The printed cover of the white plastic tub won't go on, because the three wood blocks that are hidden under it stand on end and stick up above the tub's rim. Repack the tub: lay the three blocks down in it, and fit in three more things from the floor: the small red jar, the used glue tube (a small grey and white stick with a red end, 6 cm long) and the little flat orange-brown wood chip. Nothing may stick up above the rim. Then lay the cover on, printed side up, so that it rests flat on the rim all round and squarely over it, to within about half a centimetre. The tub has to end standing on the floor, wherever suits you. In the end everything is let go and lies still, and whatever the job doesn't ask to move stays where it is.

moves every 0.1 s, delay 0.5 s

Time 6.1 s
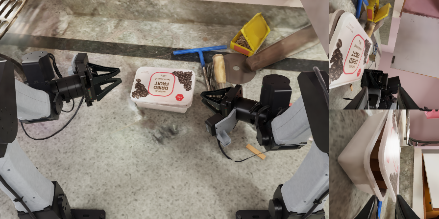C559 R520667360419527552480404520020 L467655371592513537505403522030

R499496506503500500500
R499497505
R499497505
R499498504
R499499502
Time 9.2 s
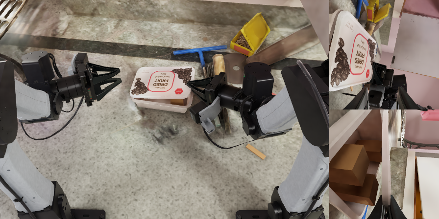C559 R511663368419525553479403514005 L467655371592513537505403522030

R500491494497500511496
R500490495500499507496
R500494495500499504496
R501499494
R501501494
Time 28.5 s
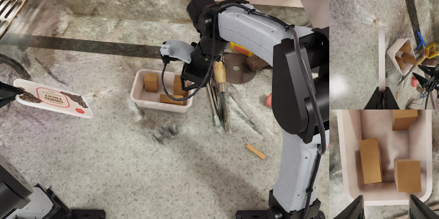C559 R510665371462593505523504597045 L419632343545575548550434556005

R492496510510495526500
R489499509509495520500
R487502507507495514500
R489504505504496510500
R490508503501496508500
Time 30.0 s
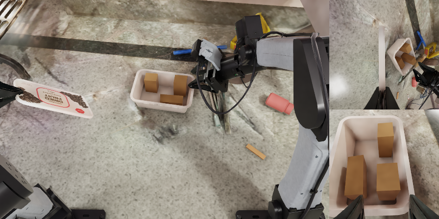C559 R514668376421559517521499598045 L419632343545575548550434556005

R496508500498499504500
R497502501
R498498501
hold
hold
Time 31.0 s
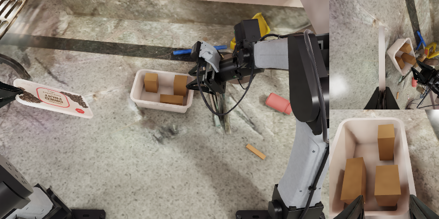C559 R512670377418555515519501598045 L419632343545575548550434556005

R492503503499499499500
R488503504
R486503506
R483500508
R484498511503500499500
R488497512504501499500
R491497512504501498500
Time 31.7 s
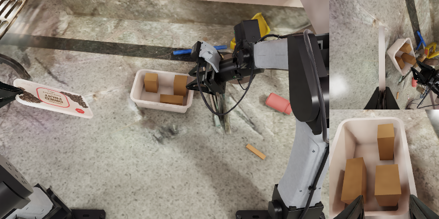C559 R512670376418555515519503598045 L419632343545575548550434556005

R494498511504501498500
R496500510503501498500
R497501510503501498491
R497501509503501497491
R497500509504500497491
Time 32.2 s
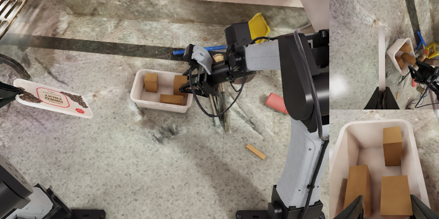C559 R507672376417554512518506598045 L419632343545575548550434556005

R498499508504500497500
R498499508504500498500
R498499508503500498500
R497499508503500498500
R498499507503500498500
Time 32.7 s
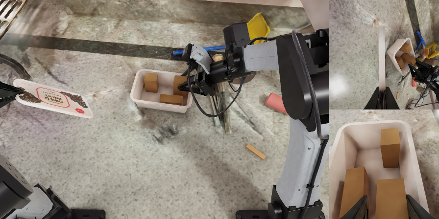C559 R507672377417554513519506598036 L419632343545575548550434556005

R498499505503500498500
R500499503
hold
hold
hold
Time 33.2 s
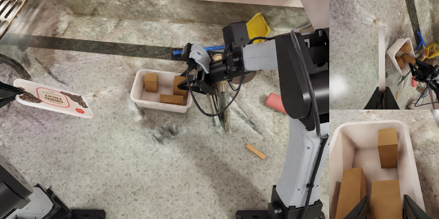C559 R506672378417554513519504598033 L419632343545575548550434556005

R500499500500500500484
R499499500500500500484
R500499500500500500491
R500499499500500500492
R500482499500500500492
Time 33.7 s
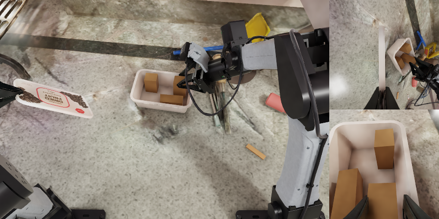C559 R506672379418555515519503598033 L419632343545575548550434556005

R499466500
R497461499498500492490
R494459498498500484490
R493469495496500477490
R495482491493500474490
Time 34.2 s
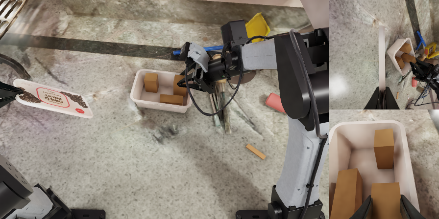C559 R506672379418556515519503598026 L419632343545575548550434556005

R500494487490502471490
R504501487489503470490
R505509486488503469490
R507517485487503468490
R508520485486504467490
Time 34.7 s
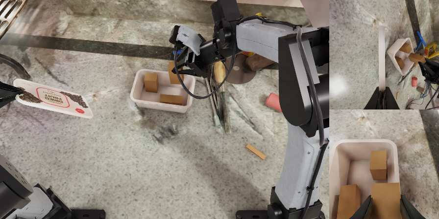C559 R502660382426566514518499598026 L419632343545575548550434556005

R509519486487504467490
R510517487488504469490
R512517486489504470490
R514515486490504475490
R515514487491504477490
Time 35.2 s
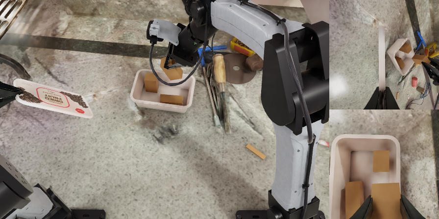C559 R497657381456589509516498599026 L419632343545575548550434556005

R514513487492504478490
R512512489492503477490
R511510489493503482490
R513507488494503487490
R516504487494503491490
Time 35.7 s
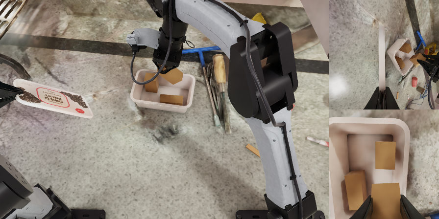C559 R495661381482598504517499599026 L419632343545575548550434556005

R514502490496503494490
R511501492496502495490
R509502493497502496490
R508501493497502497490
R505501496498501498490
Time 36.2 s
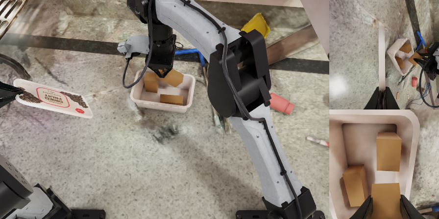C559 R494664380499600501517499599026 L419632343545575548550434556005

R503501497
R502501498
hold
hold
hold
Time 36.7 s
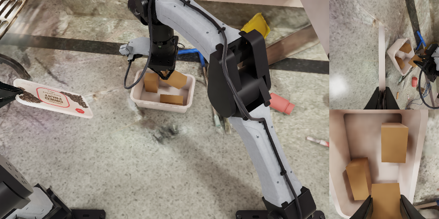C559 R496664378503600499519501598026 L419632343545575548550434556005

hold
hold
R501503501
R501505501500501500490
R500507502
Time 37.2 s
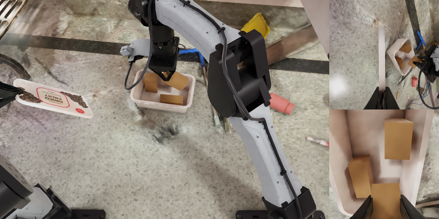C559 R497665377504600497519502598026 L419632343545575548550434556005

R499506504
R498509504
R498510503503501502490
R497510502503501502490
R495507501504500503490
R493500501506500504490
R492497499506500504490
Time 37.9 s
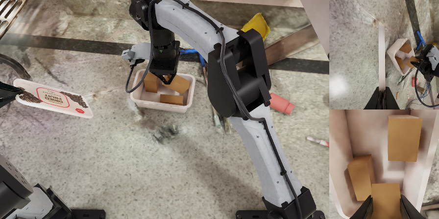C559 R498668376506600495519504598026 L419632343545575548550434556005

R491493499506500504490
R492495498505500503490
R492496498504500503490
R491495498503500503490
R492495498502500503490
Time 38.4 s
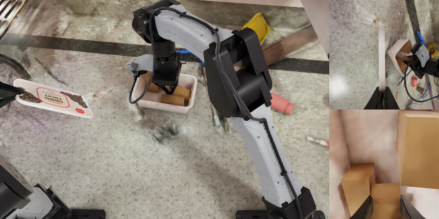C559 R499677374507599493520506598026 L419632343545575548550434556005

R492495498502499503490
R492495498502499503514
R492496499501499503508
R492495499501499503505
R494493501502500503500
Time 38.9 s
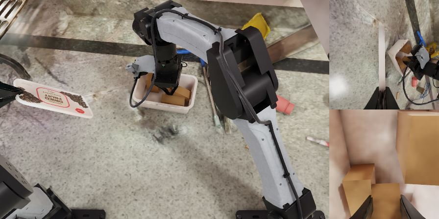C559 R499677374507600496521502598026 L419632343545575548550434556005

R496480503502500502500
R498468503
R498459504502500506500
R498458504502500509500
R499470502502500515500
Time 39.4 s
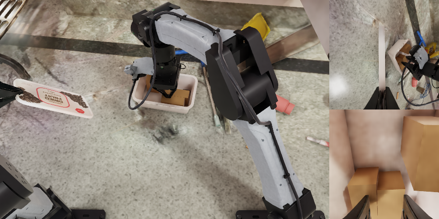C559 R498677372506600496521503598034 L419632343545575548550434556005

R498481505503499520500
R498491509504499523500
R494496514506498525500
R488497517508498527512
R485495518509497529512
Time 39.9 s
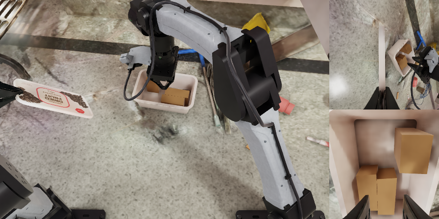C559 R495667374499600500521501598034 L419632343545575548550434556005

R483491520510497530507
R483489522511497530500
R483488521511497530500
R484488520511497530500
R485491519511498529500
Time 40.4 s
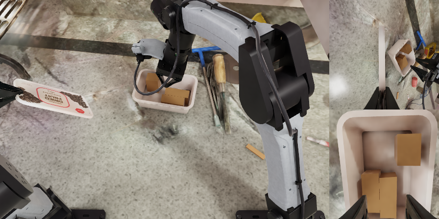C559 R497665374473596501522505597042 L419632343545575548550434556005

R486493518511498527500
R488492516510498521500
R490492515508498515500
R492493513507499511500
R496498510505499508500
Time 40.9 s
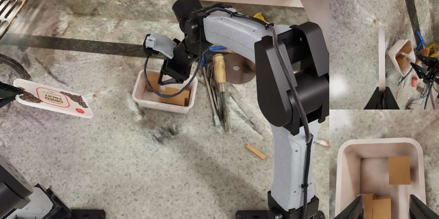C559 R493665377444582507521506598045 L419632343545575548550434556005

R499505507503500507500
R500505507503500506500
R500504507502500504500
R500502506502500503500
R500502506502500503500
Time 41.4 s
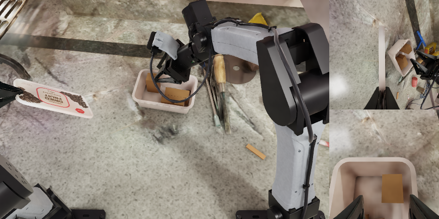C559 R490665380429570511519504598045 L419632343545575548550434556005

R501503506
R501503505
R501503504
R501504502
R500505500
